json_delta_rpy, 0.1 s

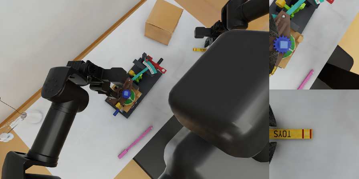R 168 -495 16, 0 0 -100, 67 -74 1, 29. L 293 52 259, -38 -25 -89, -59 80 2, 27. Camera 140 119 1049, 14 -14 -98, -70 -71 0

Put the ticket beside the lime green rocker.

{"right": {"position": {"x": 0.1, "y": -0.2, "z": -0.7}}}
